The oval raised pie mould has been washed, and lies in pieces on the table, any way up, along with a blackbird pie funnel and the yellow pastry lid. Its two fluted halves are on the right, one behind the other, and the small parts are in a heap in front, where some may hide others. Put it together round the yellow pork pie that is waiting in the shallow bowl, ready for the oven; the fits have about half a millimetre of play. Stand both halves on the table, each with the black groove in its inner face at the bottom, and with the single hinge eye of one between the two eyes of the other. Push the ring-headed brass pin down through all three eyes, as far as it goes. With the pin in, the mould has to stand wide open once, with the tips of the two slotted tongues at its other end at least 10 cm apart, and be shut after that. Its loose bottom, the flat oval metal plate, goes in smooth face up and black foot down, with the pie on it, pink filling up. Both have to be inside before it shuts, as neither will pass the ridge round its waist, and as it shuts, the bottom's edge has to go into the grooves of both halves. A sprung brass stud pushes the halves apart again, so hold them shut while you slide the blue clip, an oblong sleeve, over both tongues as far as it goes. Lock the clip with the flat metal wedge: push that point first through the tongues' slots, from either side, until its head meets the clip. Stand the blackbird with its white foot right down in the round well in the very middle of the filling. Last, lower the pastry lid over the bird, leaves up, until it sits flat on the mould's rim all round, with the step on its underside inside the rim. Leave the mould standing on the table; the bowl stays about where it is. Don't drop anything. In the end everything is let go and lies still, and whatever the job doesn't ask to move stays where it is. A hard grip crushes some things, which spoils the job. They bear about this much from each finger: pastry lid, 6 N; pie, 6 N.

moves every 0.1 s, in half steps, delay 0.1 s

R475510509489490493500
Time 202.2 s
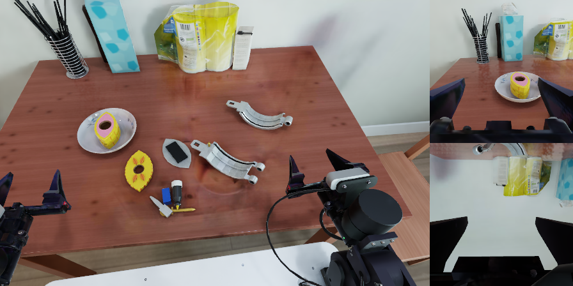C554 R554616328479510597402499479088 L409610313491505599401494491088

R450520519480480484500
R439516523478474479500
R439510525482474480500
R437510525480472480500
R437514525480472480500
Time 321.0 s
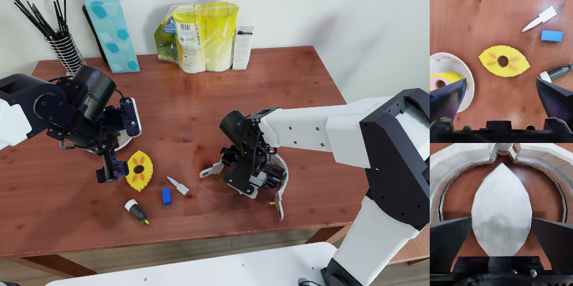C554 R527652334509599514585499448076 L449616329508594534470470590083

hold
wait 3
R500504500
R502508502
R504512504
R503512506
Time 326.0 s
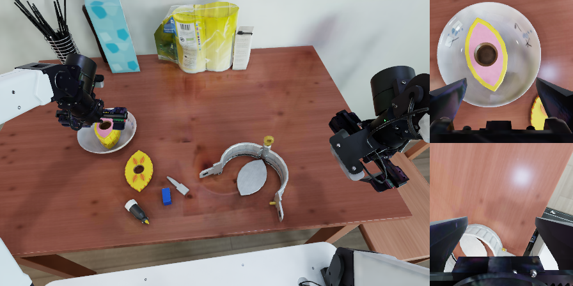C554 R580615322507597522535519408088 L423633364495593536400495498083

R539484490508512503500 L480516516498478498500
R554484488510516503500 L475516521500474496500
R564482487510520499500 L471520525498472496500
R541486495508512499500 L478518518498480500500
R533492496508508499500 L487512507498490502500
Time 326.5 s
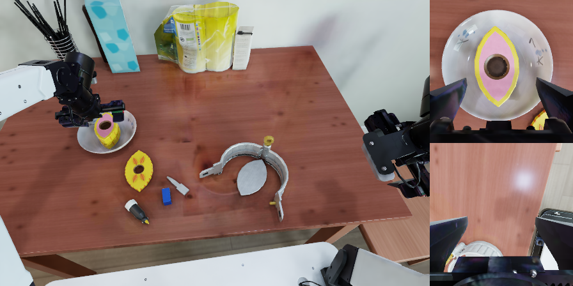C554 R592612319510596525521522405088 L419635369493594535402500482083

R532496498508508501500 L492508499
R532500498508508499500 L492506499
R524500499506506499500 L494508501
R520498500506504499500 L494508501
R516498500506504501500 L494506499
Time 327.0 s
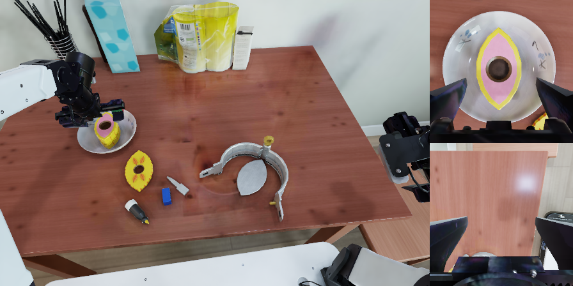C554 R599613317513595527514525404088 L419636369492594534402499480083

R514500500506504501500 L496502500
R512500501
R514498502504502498500
R512498501504502498500
R506496503
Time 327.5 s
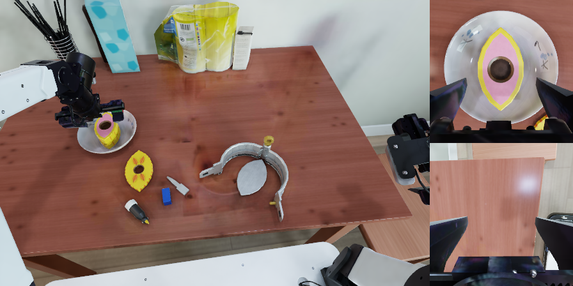C554 R602613316514595528510527404088 L418636368492594534402498480083

R502496502
R500496502
R500496504
R500496504
R500496504
R500496502
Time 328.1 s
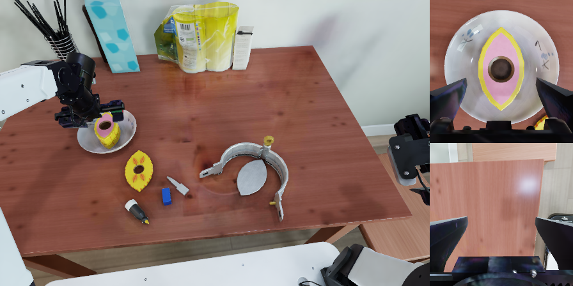C554 R602613317514595529510527404088 L418636368491594534402498480083

hold
hold
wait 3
L499514508
L497524512
L496524514
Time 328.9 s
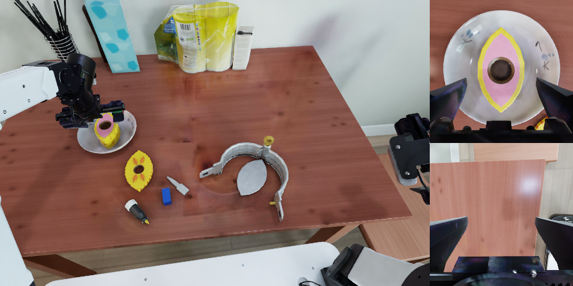C554 R602613317514595529511528405088 L418639369491594533402498480083

L499518512
L501516510
L499514508
L499512506
L500510504
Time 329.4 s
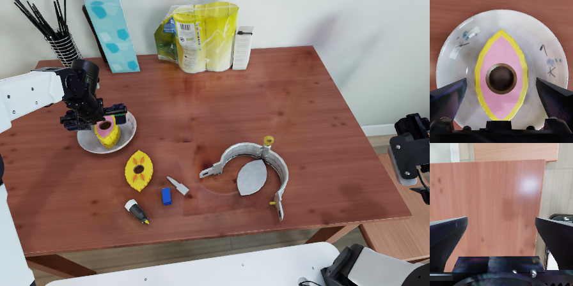C554 R602613317514595529511528405088 L417643371491594534402498479083

L502510504
L499512506
L500508504502500500478
L500502502502500498478
L502498502502500498488
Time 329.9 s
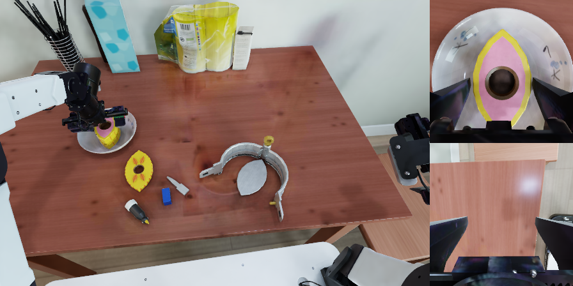C554 R602613317514595529511528405088 L417645372491594534402498479064

L502496502
L502496502
L502496502
L502496502
L502496502
L502496502
L502496502
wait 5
L500486502
L500476504
L500462504
L498452500
